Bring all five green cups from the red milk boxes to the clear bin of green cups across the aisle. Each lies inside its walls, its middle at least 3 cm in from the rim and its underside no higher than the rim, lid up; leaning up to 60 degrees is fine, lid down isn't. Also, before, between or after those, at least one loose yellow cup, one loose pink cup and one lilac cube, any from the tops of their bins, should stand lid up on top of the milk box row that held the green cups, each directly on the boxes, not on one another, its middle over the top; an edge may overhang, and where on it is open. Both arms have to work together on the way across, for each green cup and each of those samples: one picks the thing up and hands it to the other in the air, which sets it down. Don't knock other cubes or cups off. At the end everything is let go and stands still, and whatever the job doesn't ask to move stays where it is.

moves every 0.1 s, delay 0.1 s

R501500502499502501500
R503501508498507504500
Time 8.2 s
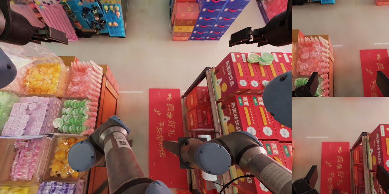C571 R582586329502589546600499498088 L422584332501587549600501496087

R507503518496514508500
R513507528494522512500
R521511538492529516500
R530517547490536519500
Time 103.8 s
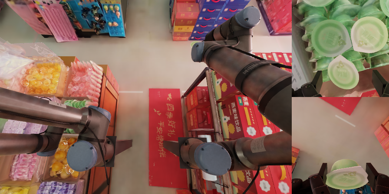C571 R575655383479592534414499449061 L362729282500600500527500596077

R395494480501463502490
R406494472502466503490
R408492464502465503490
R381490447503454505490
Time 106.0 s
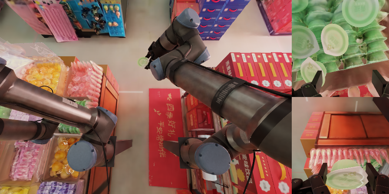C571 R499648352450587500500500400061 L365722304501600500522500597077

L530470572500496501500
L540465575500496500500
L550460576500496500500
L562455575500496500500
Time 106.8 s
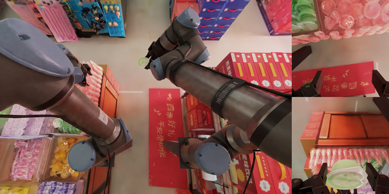C571 R499648352450587500500500400061 L402694352500600499513500599077

L602438533501496500500
L604438521500496500500
L602438509500497501500
L598441499500496501500
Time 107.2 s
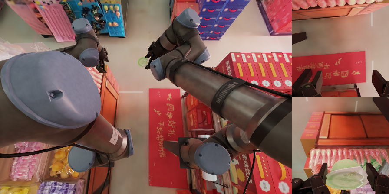C571 R499648352450587500500500400061 L439672363500600500508500600077

L591444489501496500500
L582448483500497500500
L572453479500498500500
L561460479500498500500
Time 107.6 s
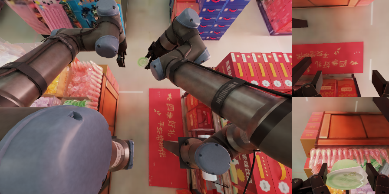C571 R499648352450587500500500400061 L471653360500600500503500600077

L547468480
L535476484
L521485489500499500500
L510493495
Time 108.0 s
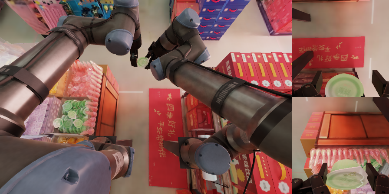C571 R499648352450587500500500400061 L487642353500600500502500600077

L502498499
hold
hold
hold
L505503501500500500511
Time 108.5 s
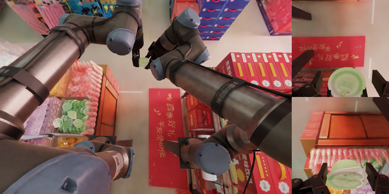C571 R499648352450587500500500400061 L488641352500600500501500600077

L510506501500500500511
L511510500500500500511
L508510500
L503511500
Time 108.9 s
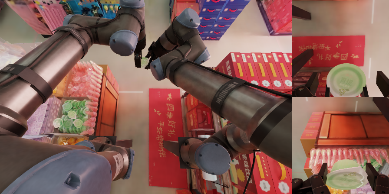C571 R499648352450587500500500400061 L491643352500600500501500600087

L502512499
L501512499
L501511499
L500509499
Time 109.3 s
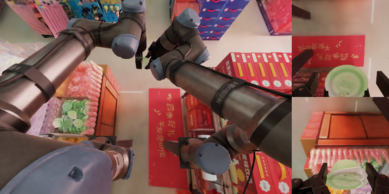C571 R499648352450587500500500400061 L492646352500600500501500600087

L500507499
L500505499500500500460
L500503499500500500460
L500502499500500500460
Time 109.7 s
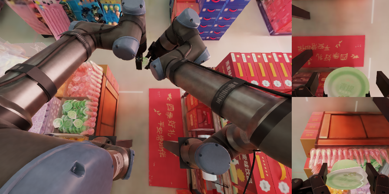C571 R499648352450587500500500400061 L492648352500600500501500600080

L500501499500500500474
L500501500500500500485
L500501500500500500485
L500501500500500500485
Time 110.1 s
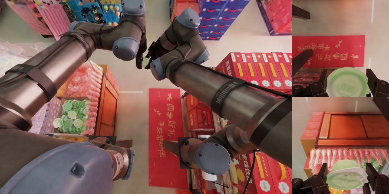C571 R499648352450587500499500400060 L492648352500600500501500600061

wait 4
R499499500500500500527
R499500500500500500527
R499500500500500500527
R500500501500500500519
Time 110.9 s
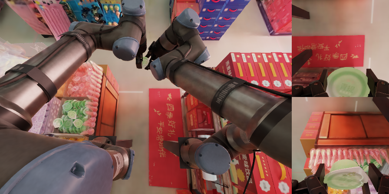C571 R499648352450587500500500400080 L492648352500600500501500600061

R500500501500500500507
hold
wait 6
R500495500 L500498500
R501491500 L500496500
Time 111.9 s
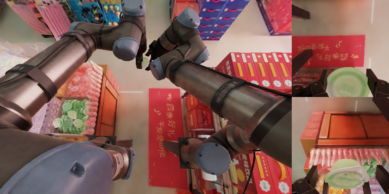C571 R499648352450587500500500400087 L492648352500600500501500600061

R501488500 L500495500
R501489500 L501493501
R500490500 L501494500
R500490500 L500494500
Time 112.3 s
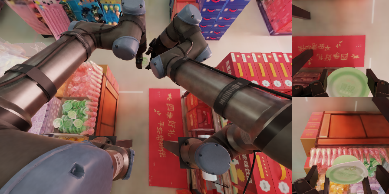C571 R499645352450587500500500400087 L492647352500600500501500600061

R500491500 L500494500
R500492500 L500494501
R501493499 L500494501
R501493499 L500495501
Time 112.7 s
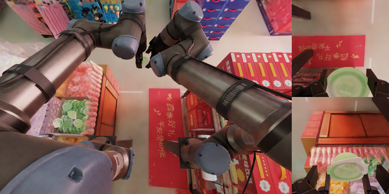C571 R499642352450587500500500400087 L492646352500600500501500600061

R500494500 L500496501
R500494500 L500496501
R500495500 L500496501
R500495499 L500496501
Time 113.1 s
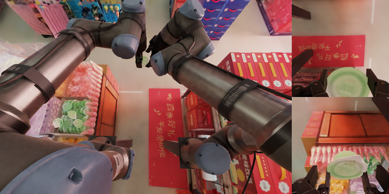C571 R499641352450587500500500400087 L492645352500600500501500600061

R500496500 L500496501
R500496500 L500496501
R500496500 L500496501
R500496500 L500496501
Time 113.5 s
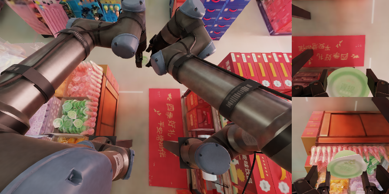C571 R499640352450587500500500400087 L492645352500600500501500600061

R500496500 L500496501
R500496500 L500496501
R500495499 L500496501
R500496499 L500496501
